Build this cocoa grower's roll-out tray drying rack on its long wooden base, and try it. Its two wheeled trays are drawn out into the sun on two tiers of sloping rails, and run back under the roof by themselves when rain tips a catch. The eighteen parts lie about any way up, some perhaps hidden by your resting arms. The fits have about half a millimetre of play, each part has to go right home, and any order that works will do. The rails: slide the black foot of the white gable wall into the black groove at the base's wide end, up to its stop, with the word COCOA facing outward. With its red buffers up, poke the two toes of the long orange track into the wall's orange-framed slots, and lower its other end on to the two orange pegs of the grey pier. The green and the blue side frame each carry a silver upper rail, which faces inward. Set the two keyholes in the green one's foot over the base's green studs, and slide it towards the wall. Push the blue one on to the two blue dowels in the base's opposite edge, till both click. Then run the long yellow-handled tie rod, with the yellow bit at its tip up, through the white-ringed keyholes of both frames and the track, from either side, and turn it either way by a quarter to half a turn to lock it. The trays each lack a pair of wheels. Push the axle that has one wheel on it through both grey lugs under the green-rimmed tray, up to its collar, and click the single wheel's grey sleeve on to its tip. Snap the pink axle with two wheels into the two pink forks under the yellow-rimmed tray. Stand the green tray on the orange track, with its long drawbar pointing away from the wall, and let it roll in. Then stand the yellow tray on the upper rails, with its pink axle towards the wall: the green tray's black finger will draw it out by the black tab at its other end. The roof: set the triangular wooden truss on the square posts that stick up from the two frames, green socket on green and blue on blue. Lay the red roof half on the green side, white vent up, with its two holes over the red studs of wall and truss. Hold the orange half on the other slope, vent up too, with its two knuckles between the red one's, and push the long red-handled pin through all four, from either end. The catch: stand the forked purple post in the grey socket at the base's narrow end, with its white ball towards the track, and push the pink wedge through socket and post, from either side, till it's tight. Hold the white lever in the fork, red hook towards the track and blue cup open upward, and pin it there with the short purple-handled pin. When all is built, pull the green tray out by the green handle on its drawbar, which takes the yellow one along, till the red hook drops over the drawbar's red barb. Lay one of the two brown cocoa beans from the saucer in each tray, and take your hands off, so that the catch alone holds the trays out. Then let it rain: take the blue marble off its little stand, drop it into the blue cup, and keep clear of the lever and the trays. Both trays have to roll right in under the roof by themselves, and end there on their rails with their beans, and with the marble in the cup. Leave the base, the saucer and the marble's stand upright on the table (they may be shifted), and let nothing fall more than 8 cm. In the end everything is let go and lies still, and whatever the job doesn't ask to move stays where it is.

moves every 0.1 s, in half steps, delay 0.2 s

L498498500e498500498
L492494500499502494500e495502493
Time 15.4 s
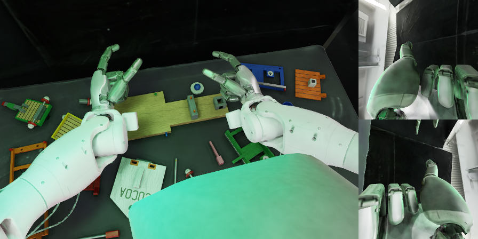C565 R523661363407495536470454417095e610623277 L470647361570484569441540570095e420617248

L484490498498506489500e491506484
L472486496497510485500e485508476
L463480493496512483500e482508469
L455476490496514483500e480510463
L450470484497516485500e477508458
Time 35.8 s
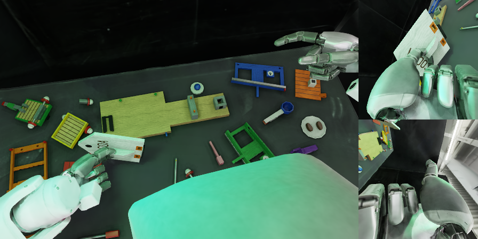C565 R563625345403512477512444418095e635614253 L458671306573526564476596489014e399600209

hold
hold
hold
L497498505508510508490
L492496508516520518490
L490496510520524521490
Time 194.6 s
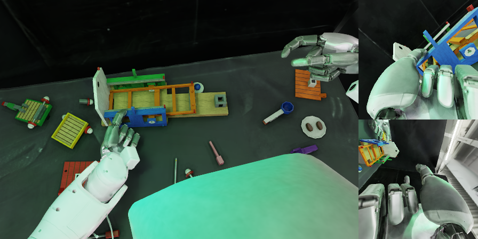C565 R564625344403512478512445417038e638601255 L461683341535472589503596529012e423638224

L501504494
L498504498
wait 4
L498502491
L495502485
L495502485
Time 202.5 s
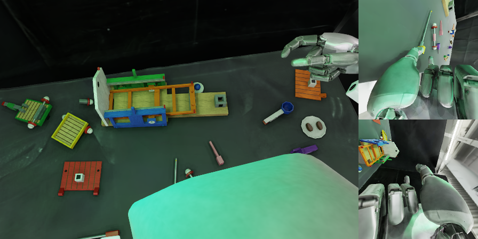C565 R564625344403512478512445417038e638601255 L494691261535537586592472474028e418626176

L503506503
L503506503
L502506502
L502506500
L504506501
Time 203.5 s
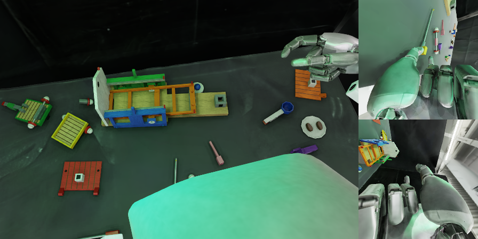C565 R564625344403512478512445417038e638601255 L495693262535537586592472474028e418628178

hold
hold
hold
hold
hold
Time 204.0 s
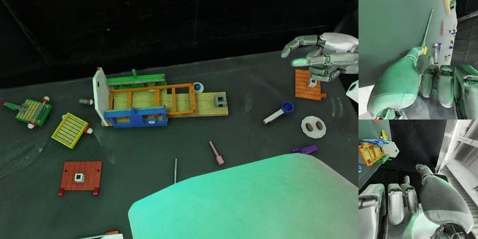C565 R564625344403512478512445417038e638601255 L495693262535537586592472474028e419628178

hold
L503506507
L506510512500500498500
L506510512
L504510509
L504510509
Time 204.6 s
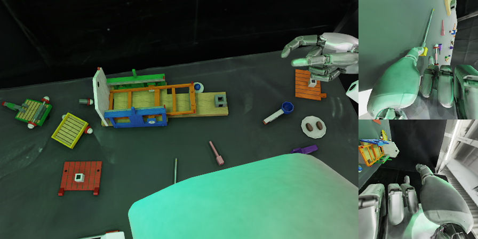C565 R564625344403512478512445417038e638601255 L496694264536536586592471474028e420630178

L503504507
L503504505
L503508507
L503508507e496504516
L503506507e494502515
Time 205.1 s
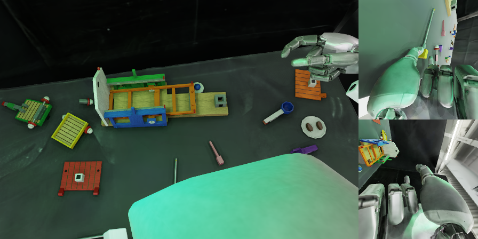C565 R564625344403512478512445417038e638601255 L497696266536536586592471474028e421632179

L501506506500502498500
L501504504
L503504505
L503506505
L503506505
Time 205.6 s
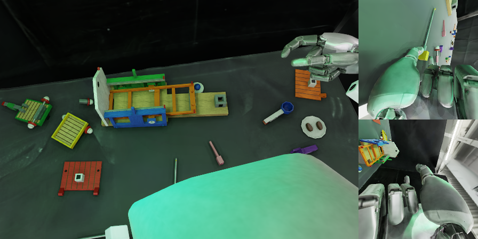C565 R564625344403512478512445417038e638601255 L497697267537536586592470473028e421633182

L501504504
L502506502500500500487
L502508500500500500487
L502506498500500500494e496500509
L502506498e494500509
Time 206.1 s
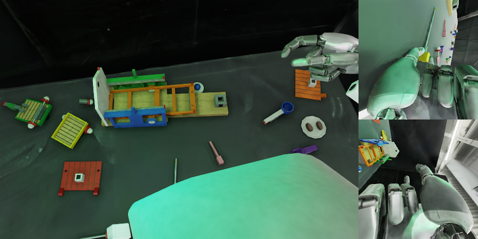C565 R564625344403512478512445417038e638601255 L498698268537536586592470473020e422634183

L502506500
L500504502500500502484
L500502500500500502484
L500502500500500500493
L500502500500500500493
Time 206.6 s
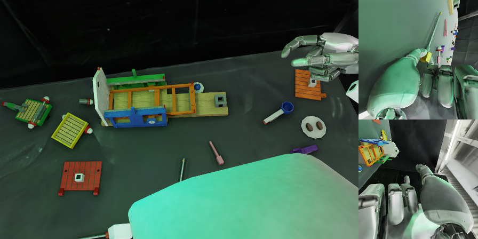C565 R564625344403512478512445417038e638601255 L498699268537536586592470473010e421634184

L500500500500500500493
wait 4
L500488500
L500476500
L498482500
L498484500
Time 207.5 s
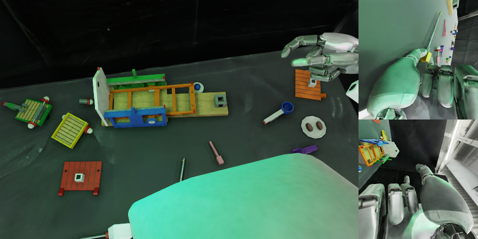C565 R564625344403512478512445417038e638601255 L499698268537536586592470473010e421634184

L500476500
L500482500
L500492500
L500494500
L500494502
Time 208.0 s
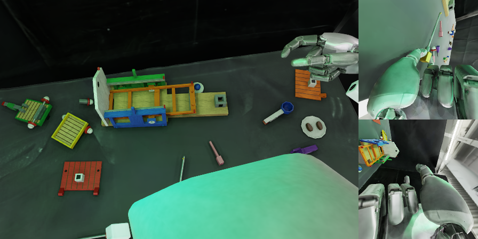C565 R564625344403512478512445417038e638601255 L498693268537536586592470473010e419632183

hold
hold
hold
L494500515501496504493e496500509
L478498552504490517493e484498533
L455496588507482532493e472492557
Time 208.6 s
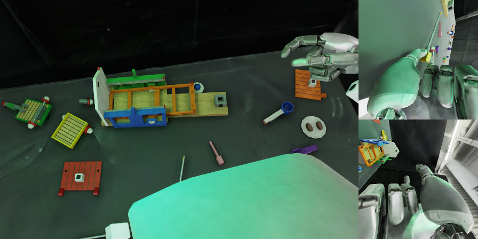C565 R564625344403512478512445417038e638601255 L498693269536536586592470474010e418631184

L436494600506474538493e466484568
L433494585500474535493e470480561
L451494554499484524493e480484541
L479496522500494510493e492492517
L495500503
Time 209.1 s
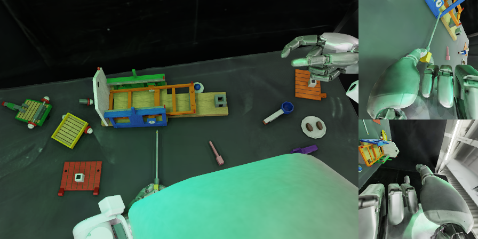C565 R564625344403512478512445417038e638601255 L485692289509541591600497491010e412628196

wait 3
L500502502
L499504506
L500504508
L501502506
L499504506
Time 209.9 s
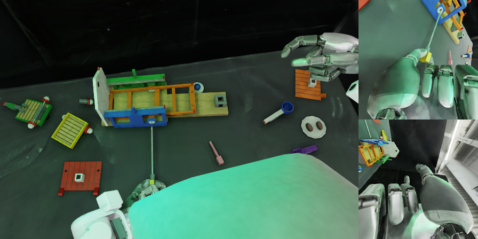C565 R564625344403512478512445417038e638601255 L483693291506541591600500493009e412628198

L499504506
L499504506
L499504506
L499502504
hold
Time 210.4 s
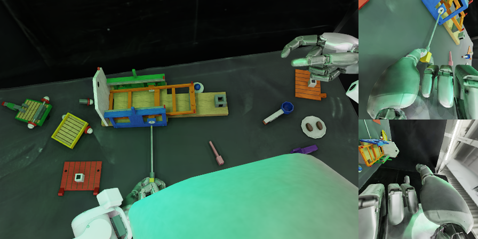C565 R564625344403512478512445417038e638601255 L483694293506541591600500493009e412629199

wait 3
L502500502500502498493
hold
L501500504
L501502506
L500502508
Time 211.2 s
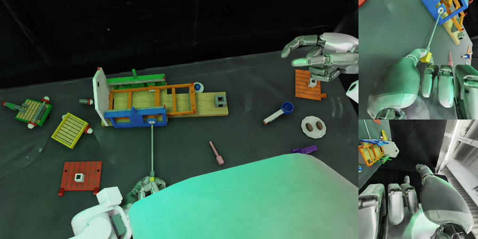C565 R564625344403512478512445417038e638601255 L483694293507541591600499492009e412629199

L499500504
L499500504
L501500506
L500500508
L499500506
